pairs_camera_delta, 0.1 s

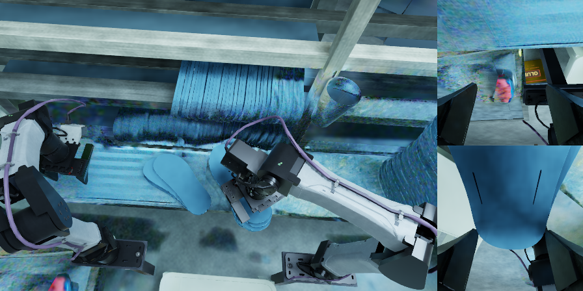R 99 161 689, -11 37 92, 85 -44 28, 85. L -440 95 782, -2 46 89, 99 11 -3, 87. Camera 858, 3 -50 -87

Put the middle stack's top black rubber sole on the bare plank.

R: position x=+0 y=+0 z=+0 grip=+1 | L: position x=+0 y=+0 z=+0 grip=+1
